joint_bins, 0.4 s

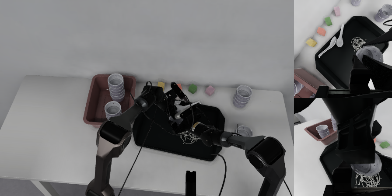R joints 41 104 -52 5 -16 -5, 365 13 137, 66 56 -51, 65 -76 0, 75. L joints -27 109 -88 -19 49 40, 392 33 156, 24 -41 -88, -85 -52 1, 21. Camera -322 98 1237, 58 4 -81, 7 -100 0

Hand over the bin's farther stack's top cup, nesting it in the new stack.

124 122 138 139 124 120 166 144 119 130 133 132 115 57
